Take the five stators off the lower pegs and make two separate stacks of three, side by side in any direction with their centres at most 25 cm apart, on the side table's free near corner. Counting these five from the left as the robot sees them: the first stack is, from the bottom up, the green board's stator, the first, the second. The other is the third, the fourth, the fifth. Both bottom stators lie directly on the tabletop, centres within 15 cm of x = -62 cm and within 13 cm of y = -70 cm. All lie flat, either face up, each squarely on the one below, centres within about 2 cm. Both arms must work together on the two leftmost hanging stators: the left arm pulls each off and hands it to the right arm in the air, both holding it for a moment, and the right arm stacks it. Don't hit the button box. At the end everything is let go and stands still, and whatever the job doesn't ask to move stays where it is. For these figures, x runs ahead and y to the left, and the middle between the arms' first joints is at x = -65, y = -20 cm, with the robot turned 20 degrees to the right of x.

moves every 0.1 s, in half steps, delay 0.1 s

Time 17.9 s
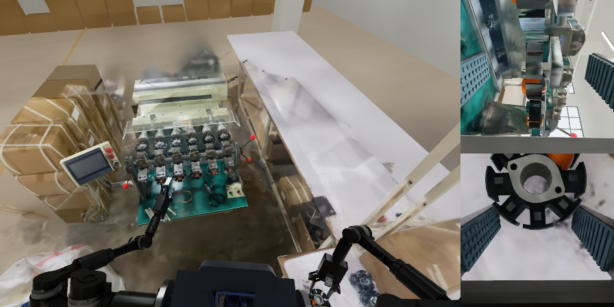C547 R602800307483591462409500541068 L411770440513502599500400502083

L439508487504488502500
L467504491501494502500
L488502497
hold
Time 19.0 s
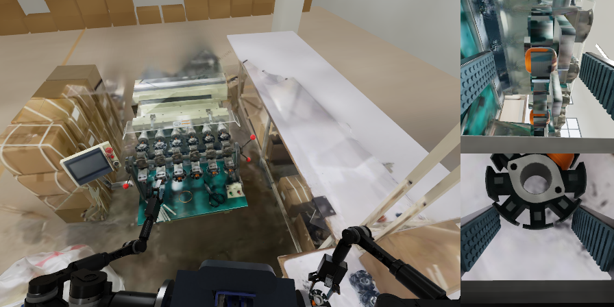C547 R602802307483591462409500540068 L402771439506500600500400500074

R500506500500498500518 L500498503500500500460
R500502500500500500518 L500500500500500500460
R500500500500500500517 L500500500500500500460
R500498500500500500508 L500502500500500500460
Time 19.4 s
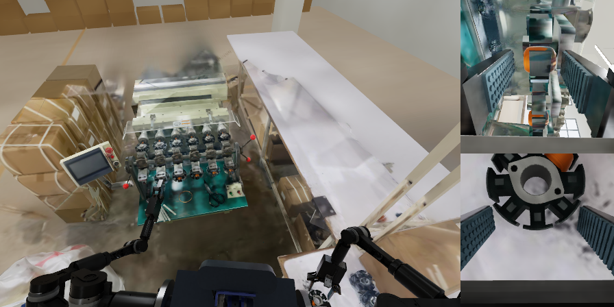C547 R601802306483591462408500540084 L402770439506499600500400499022

R501496502 L500500500500500500476
R502494503 L500500500500500500480
R501492504 L500500500500500500480
R501492504 L500502500498500501480
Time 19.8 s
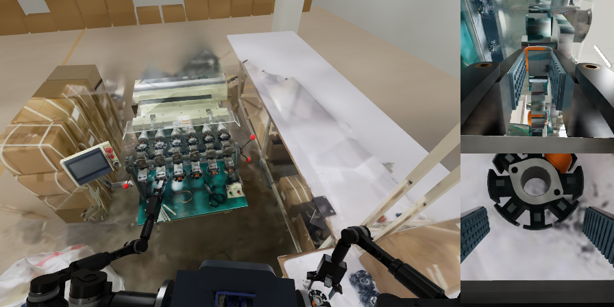C547 R601801307483591462408500540084 L402770439506499600500400499021

R501492504 L500504500
R501492504 L500508500
R501492504 L502510499
R502492503 L502510499
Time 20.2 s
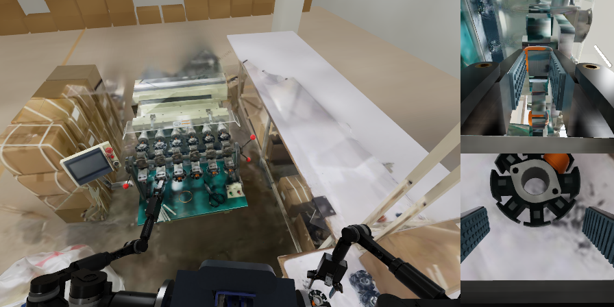C547 R602800308483591462408500540084 L402771439506499600500400499021

R502492503 L500510500
R501492504 L500512500
R501492504 L500508500
R500492503 L500508500
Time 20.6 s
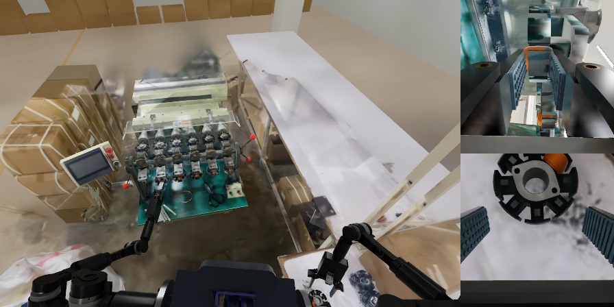C547 R602798308483591462408500540084 L402774439506501600500400501021

R500496503 L502504499
R501496502 L502502499
R501494502 L500504500
R500494503 L500504500
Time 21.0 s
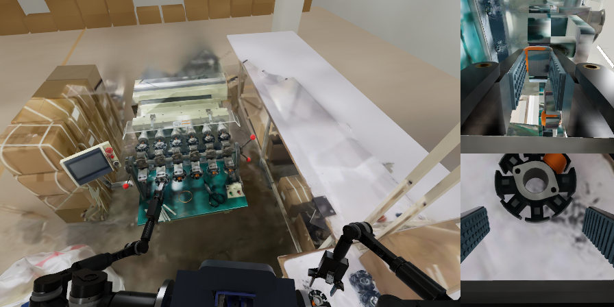C547 R602797309483591462408500540084 L402776439506500600500400500021

R500496503 L500504500
R501496502 L501504502
R501496502 L500504500
R501496502
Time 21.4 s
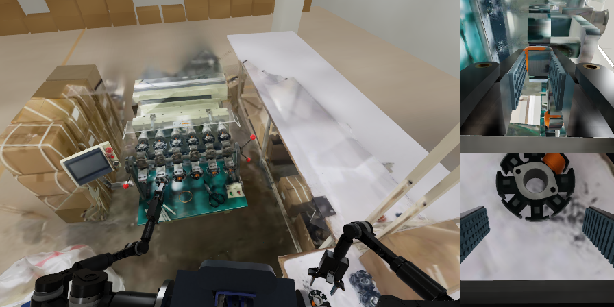C547 R602796309483591462408500540084 L402777439506501600500400501021

L502502499
L500504500
L500504500
hold
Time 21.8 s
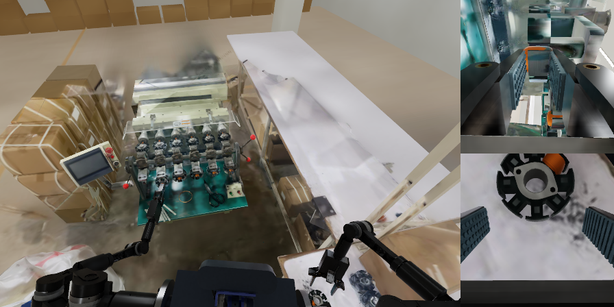C547 R602796309483591462408500540084 L401778439506501600500400501021

L501502502
L501504502
L502502499
L502502499
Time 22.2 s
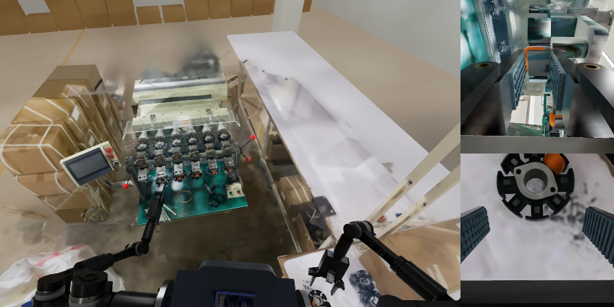C547 R602796309483591462408500540084 L402779439506501600500400501021

hold
hold
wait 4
R498500507
R496498524500502500500
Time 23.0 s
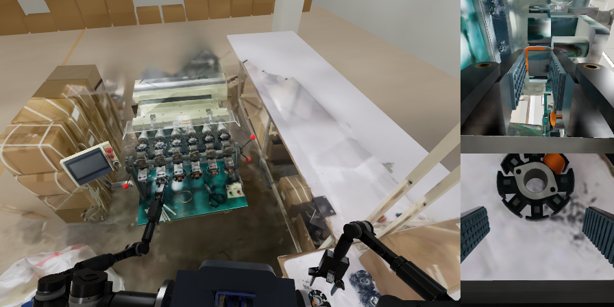C547 R603796310483591462408500540084 L402779439506500600500400500021

R492496545500506500500
R484494566500508500500
R474490587502510499500
R463484598502512499500
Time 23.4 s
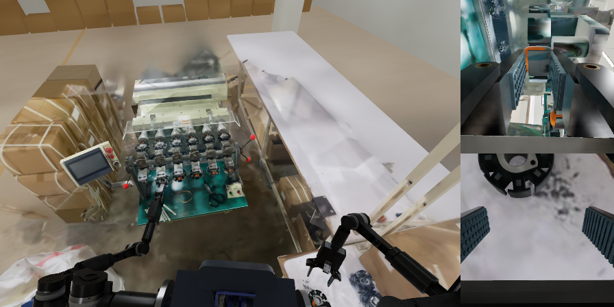C547 R599794326481591464412500547084 L402779439506500600500400500021

R455476607500512500500
R443468614500512500500
R433460615501514502500
R420452612501514502500
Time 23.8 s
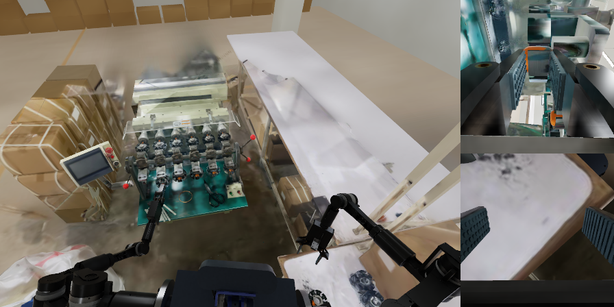C547 R589788347477591466417500555084 L402779439506500600500400500021

R414448601500512500500
R409444591500510500500
R411444578500512500500
R413444561501510502500
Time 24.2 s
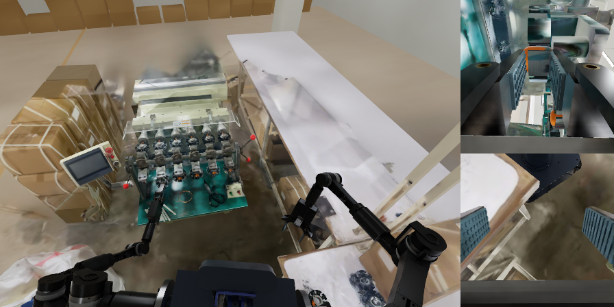C547 R568775369473591468423500564084 L402779439506500600500400500021

R419448549501508502500
R435458537500506500500
R450468524
R469482512500502500500
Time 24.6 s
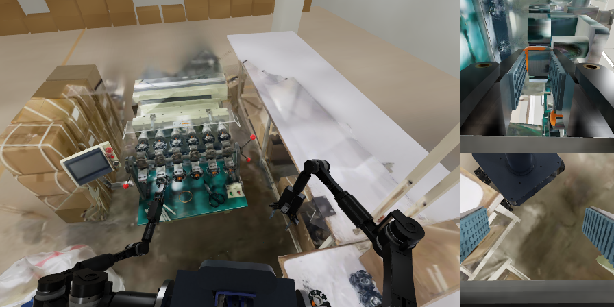C547 R556766376472591469426500567084 L402779439506500600500400500021

R488494504
hold
hold
hold
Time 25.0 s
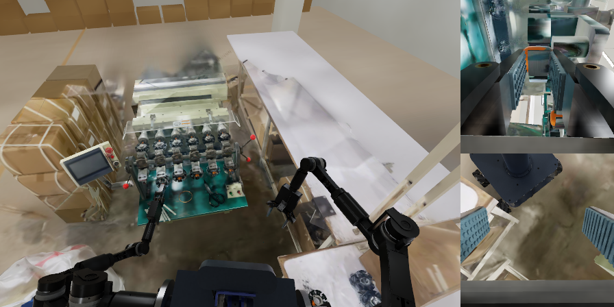C547 R555766376471591469426500567084 L403779439507500600500400500021

hold
L536510494499508498490
L641530475493524498490
L766548439489544499490
L860544390488562497490
L727520422493540498490
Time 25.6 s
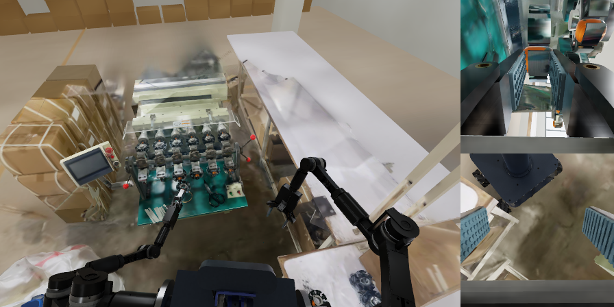C547 R555766376471591469426500567084 L452787426535507593501400507021

L741498392498544497490
L841478318500564497490
L732474367500544497490
L693456364505538496490
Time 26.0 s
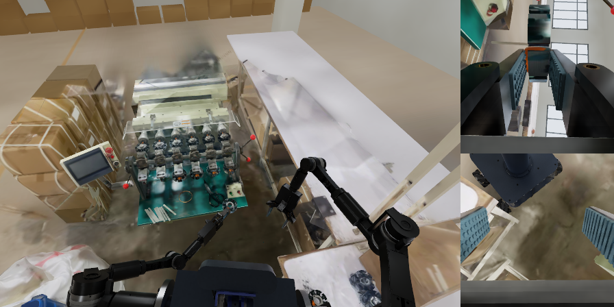C547 R555766376471591469426500568084 L509783396567506574502400506021

L738436314510550497490
L653448374506532495490
L599454409505522496490
L586462416506520498490
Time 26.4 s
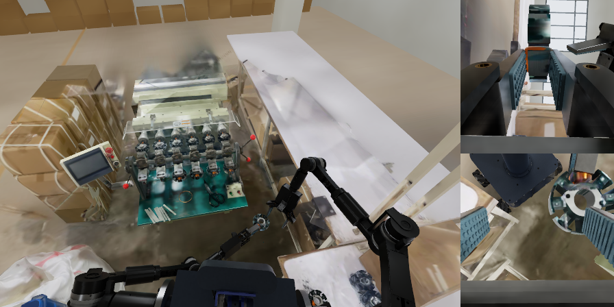C547 R555766376471591469426500568084 L538775372582502557502400501021

L545476454503510498490
L507496492
hold
hold
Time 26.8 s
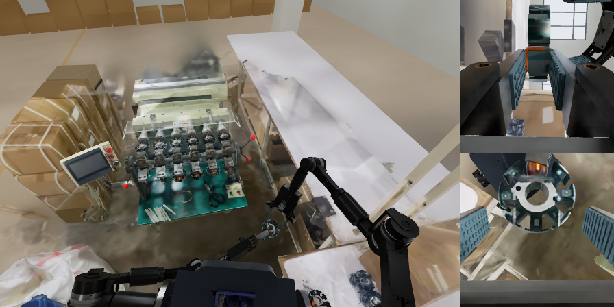C547 R555766376471591469426500568084 L545771365585500553500400500021

hold
hold
L500486500500498500490
L499472498500496500490
L499470498
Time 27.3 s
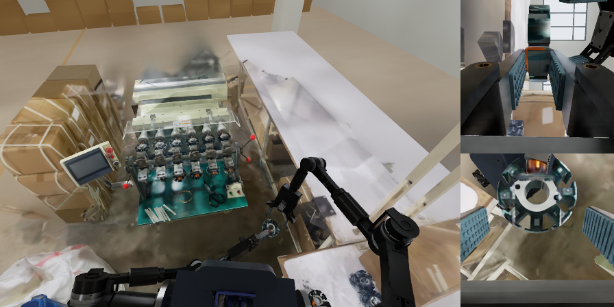C547 R555766376471591469426500568084 L545768365584500554501400499021

L497472500
L498476501
L498482501
L500492500
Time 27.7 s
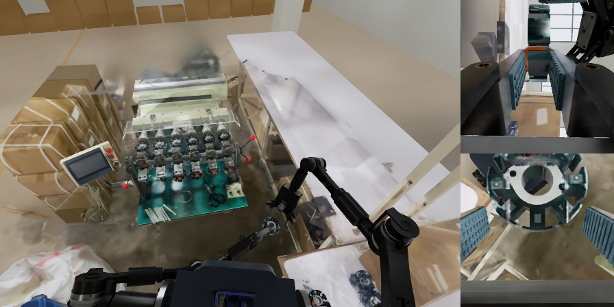C547 R555766376471591469426500568084 L545763365584500555500400500021

hold
hold
hold
R500500500500500500460
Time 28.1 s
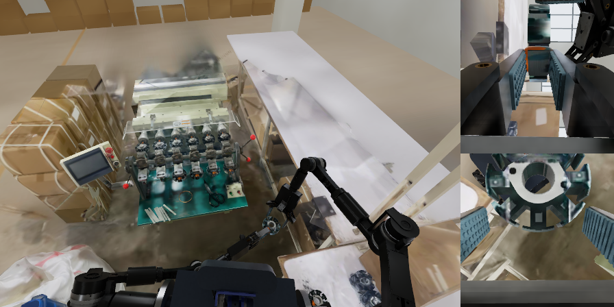C547 R555766376471591469426500568079 L545763365584500555500400500021

R500500500500500500460
R503498500500500500460
R502498499500500500460
R500500500500500500460
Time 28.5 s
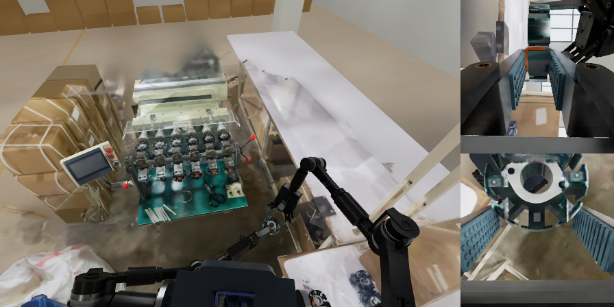C547 R555766376471591470426499568069 L545763365584500555500400500021

R500500500500500500460
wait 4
L500500500500498500540
L500500500500498500540
L500500500500500500540
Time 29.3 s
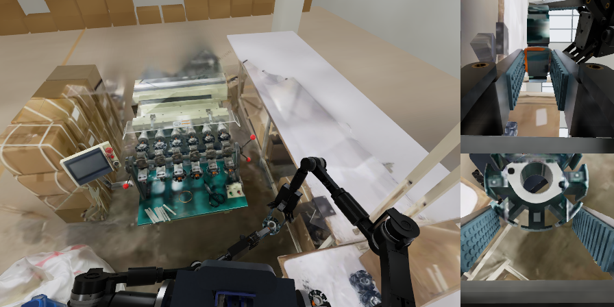C547 R555766376471591470426499568069 L545762365583500555500400499043

L500500500500500500540
L500500500500500500526
L500502500500500500516
hold
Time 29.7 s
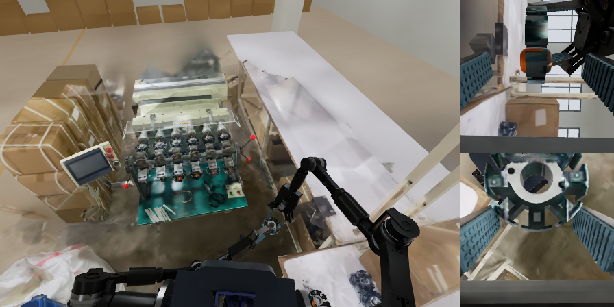C547 R555766376471591470426499568069 L545762365583500555500400499083

hold
hold
L478510527498494501500
L417534602494476502500
L329560687492454503500
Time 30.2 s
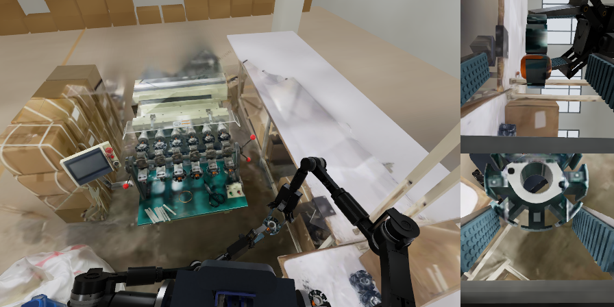C547 R555766376471591470426500568069 L538765374579501561500400502083

L243566745494436505500
L331536650497460502500
L294522646500454503500
L177508701504430502500
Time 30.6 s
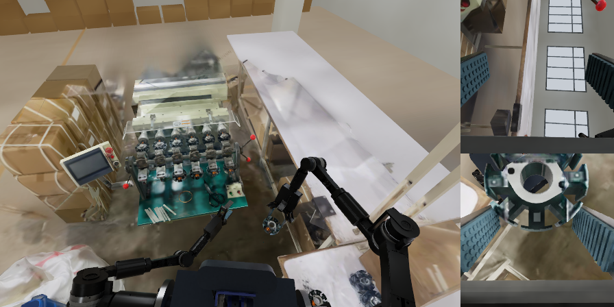C547 R555766376471591470426500568069 L493774414551505586500400505083

L278502628504454502500
L293486590506458501500
L249474595507450499500
L300476567507462502500
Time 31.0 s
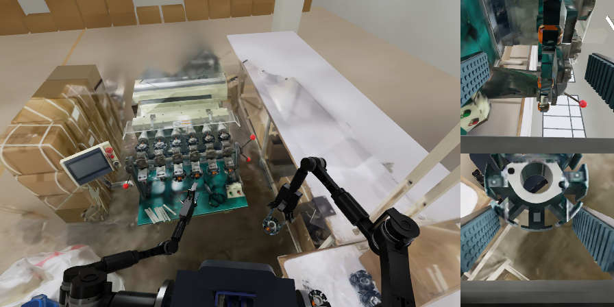C547 R555766376471591470426500568069 L432772443509500600501400500083

L425488521503486500500
L490498503
L500500500
hold
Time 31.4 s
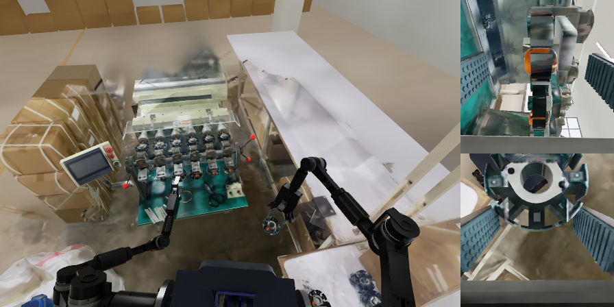C547 R555766376471591470426500568069 L427771444506500600501400500083

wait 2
R506504498
R518512491500498500490
R536524481500496500490
R554536472500494500490
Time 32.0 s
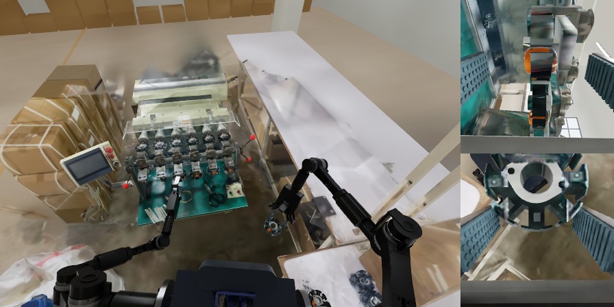C547 R559768374472591469426499567069 L427771444506500600500400500083

R569544458500492500490
R579550445502492499490
R585552433500490497490
R586554419499490498490
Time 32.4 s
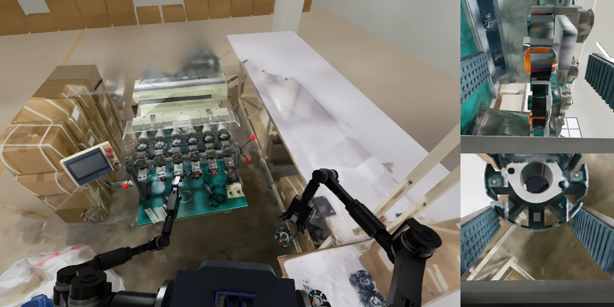C547 R574779363475591468421500561069 L427771444506500600500400500083

R582552407498490501490
R579548397500488500490
R574542390500488500490
R564536388499488498490
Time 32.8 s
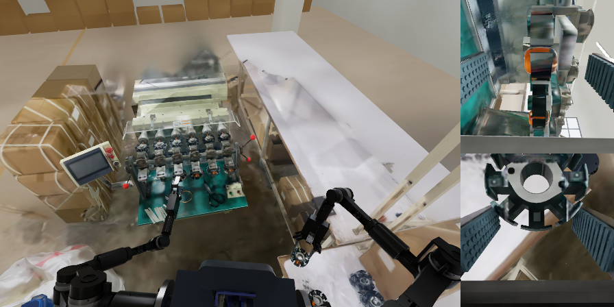C547 R592790338479591465414500552069 L427771444506500600500400500083

R554528391499488498490
R539520392498488501490
R530514400500490500490
R524510414500492500490
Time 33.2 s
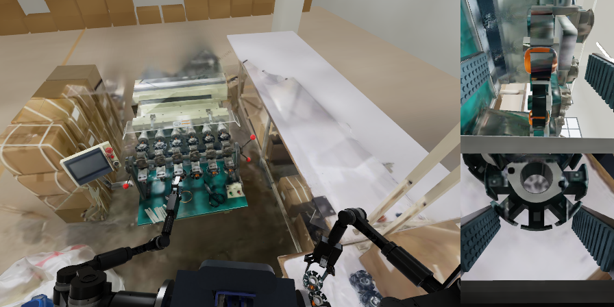C547 R600794316482591463410500544069 L427771444506500600500400500083

R515506429498494501490
R513502449499496498490
R506500469
R501500489
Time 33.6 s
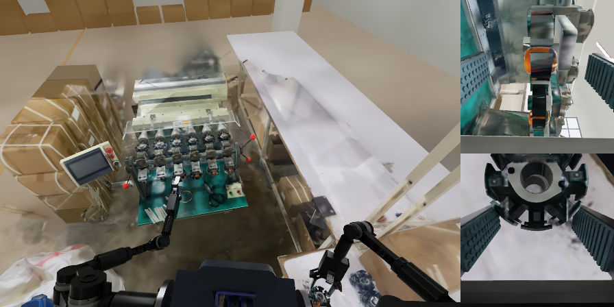C547 R602794307483591462409500541069 L427771444506500600500400500083

hold
hold
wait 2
R500504500 L503498500500500500493
R501508502 L504496502500500500493
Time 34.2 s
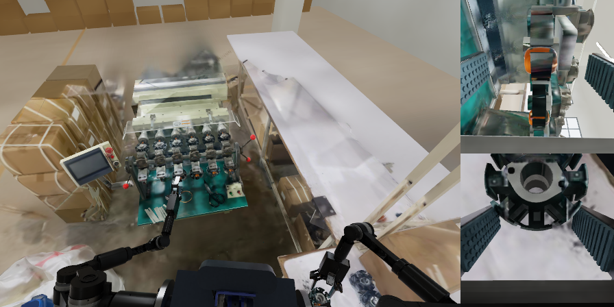C547 R602795307483591462409500541069 L427771444506500600500400500082

R501510502501498502490 L503496500500500500460
R500510500 L502500499498500501460
R500508500 L500500500500500500460
R500508500 L498500501500500500460
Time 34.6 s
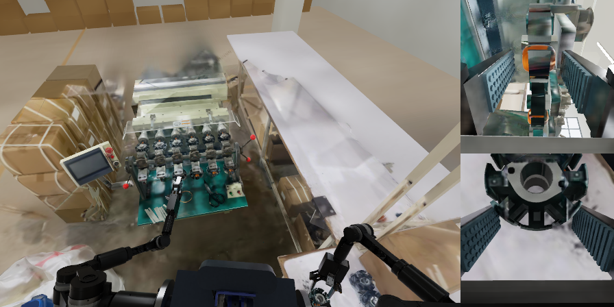C547 R602796307483591463408499540069 L427770444506500600500400500024

R500504500498500501518 L500500500500500500476
R500500500498500501518 L500500500500500500480
R500500500500500500516 L501500502500500500480
R500500500500500500508 L500502500500500500480
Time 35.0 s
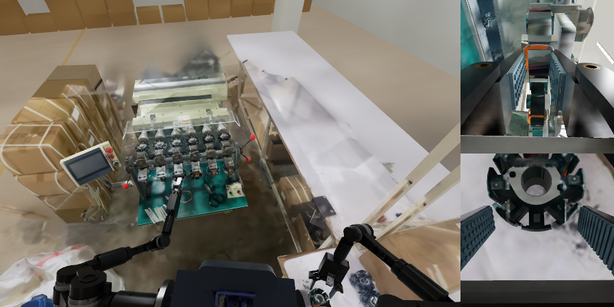C547 R602797307482591462408499540084 L427770444506500600500400500021

R498498501 L500504500
R501494504 L500506500
R502492503 L500508500
R501492504 L502510499
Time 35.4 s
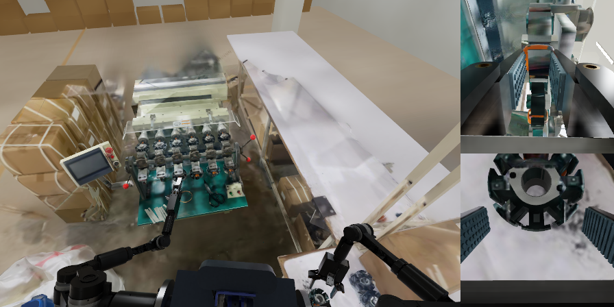C547 R602796307483591462408499540084 L427770444506499600500400499021

R501492504 L500512500
R501492504 L500512500
R501492504 L502512499
R502492503 L498510501
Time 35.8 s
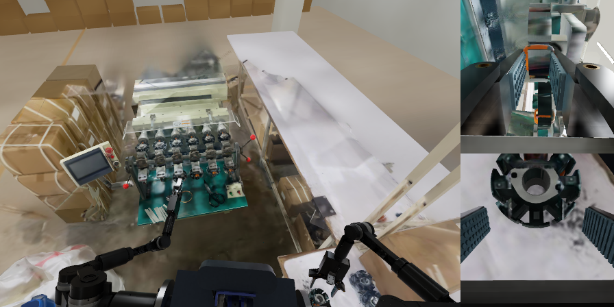C547 R602794308483591462408499540084 L427774444506501600500400501021

R501494502 L500504500
R500496503 L500504500
R500494503 L500504500
R501494502 L500504500
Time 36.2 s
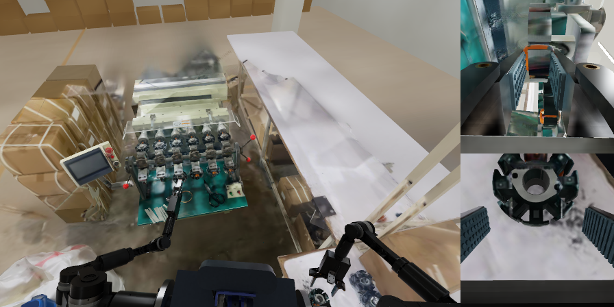C547 R602793308483591462408499540084 L427775444506501600500400501021

R502496503 L500504500
R500496503 L500504500
R500494503 L500504500
R501496502 L500504500
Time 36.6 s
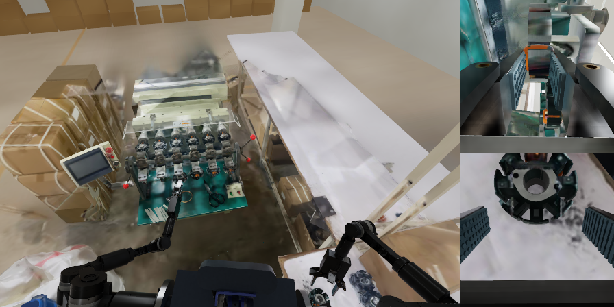C547 R602792308483591462408499540084 L427776444506501600500400501021

R501496502 L501502502
R500496503 L501502502
R500496503 L500504500
R501496502 L500504500
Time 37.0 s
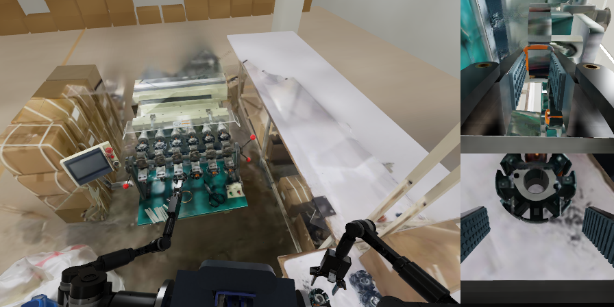C547 R603792309483591462408499540084 L427777444506501600500400501021

hold
R501496502 L500502500
R500496503 L500502500
R500496503 L500502500
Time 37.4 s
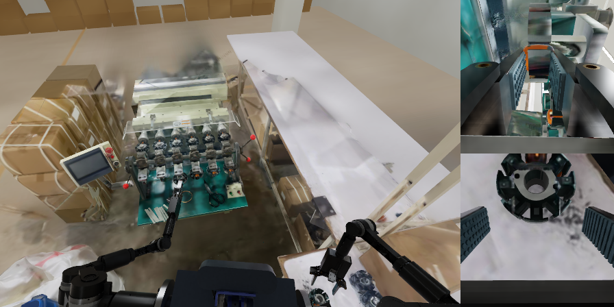C547 R603791309483591462408499540084 L427778444506501600500400501021

R501496502 L500504500
hold
hold
hold
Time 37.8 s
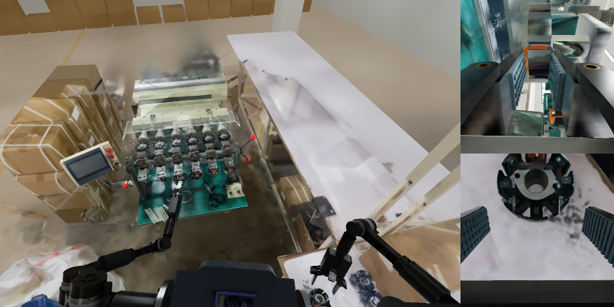C547 R603790309482591462408499540084 L427779444506501600500400501021

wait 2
R499498506
R496498524502502499500
R490498546502506499500
R485496565500508500500
R478492584500510500500
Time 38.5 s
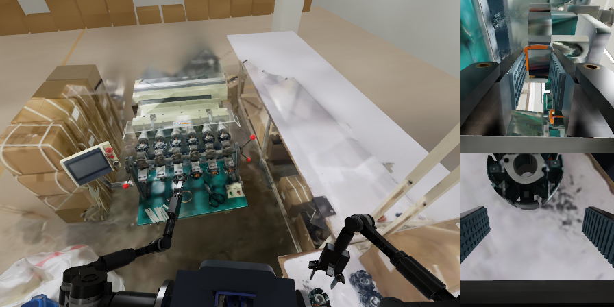C547 R601790321481591463411500545084 L427778444506501600500400500021

R468488597500512500500
R455482607500512500500
R442474613500512500500
R430468614502512499500
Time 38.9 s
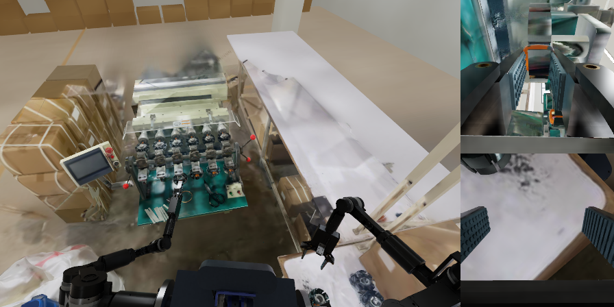C547 R593786341478591465415500553084 L427778444506500600500400500021

R422460608500512500500
R414456601501512502500
R409454591501512502500
R407450576500512500500
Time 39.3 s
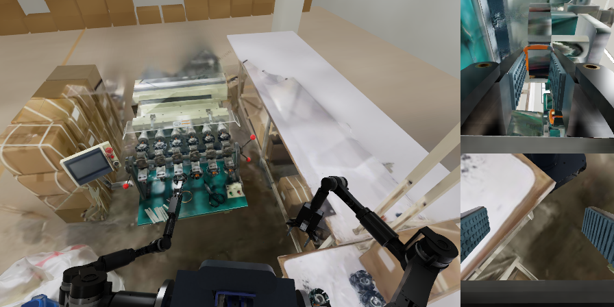C547 R573776365474591468422500563084 L427778444506500600500400500021

R412452563500510500500
R416458549500506500500
R430464538500506500500
R446472522500504500500
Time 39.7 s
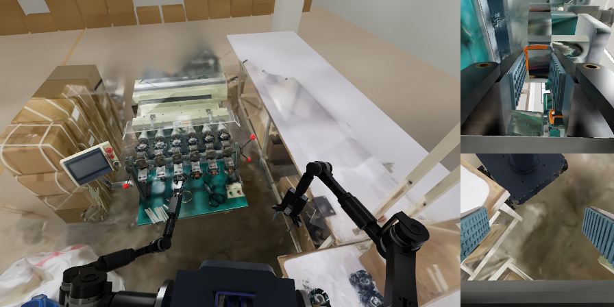C547 R559768374472591469426500567084 L427778444506500600500400500021

R469484512
R488494504
hold
hold
